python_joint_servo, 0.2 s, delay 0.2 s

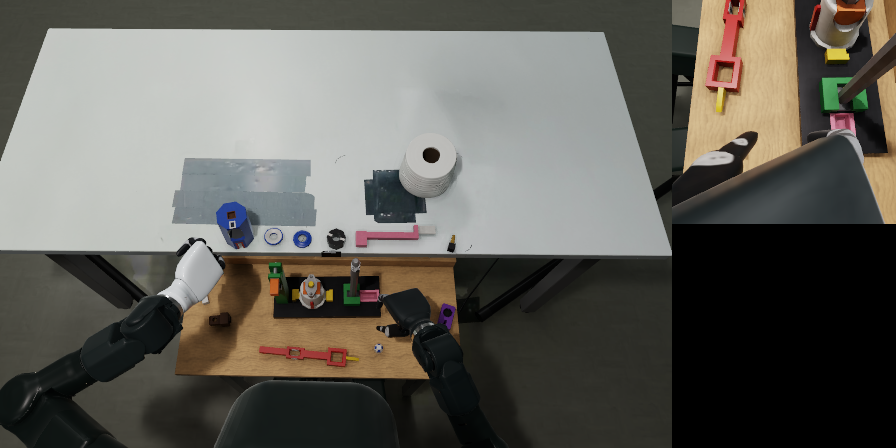R joints -20 -21 17 -21 -60 9 55, 394 -120 27, 2 56 -82, 100 3 4, 39, tips -16 84 195, -9 137 187, -19 101 133, -40 110 125, -61 122 120. L joints -45 63 -38 -35 65 -4 -50, 438 263 177, 26 23 -94, 67 -75 0, 25, tips 61 96 162, 53 155 157, 50 112 118, 72 114 107, 94 120 97. Camera 77 -37 1145, 44 2 -90, 5 -100 0
right.servo_j([-0.348, -0.361, 0.301, -0.362, -1.046, 0.149, 0.967])
right.gripper.move(0.039)
right.move_thumb(-0.016, 0.084, 0.195)
right.move_index(-0.009, 0.137, 0.187)
right.move_middle(-0.019, 0.101, 0.133)
right.move_ring(-0.040, 0.110, 0.125)
right.move_little(-0.061, 0.122, 0.120)
left.servo_j([-0.781, 1.093, -0.662, -0.608, 1.134, -0.072, -0.871])
left.gripper.move(0.025)
left.move_thumb(0.061, 0.096, 0.162)
left.move_index(0.053, 0.155, 0.157)
left.move_middle(0.050, 0.112, 0.118)
left.move_ring(0.072, 0.114, 0.107)
left.move_little(0.094, 0.120, 0.097)

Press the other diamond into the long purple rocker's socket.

right.servo_j([-0.214, -0.375, 0.340, -0.439, -1.116, 0.152, 0.961])
right.gripper.move(0.046)
right.move_index(-0.009, 0.136, 0.187)
left.gripper.move(0.028)
left.move_index(0.052, 0.155, 0.157)
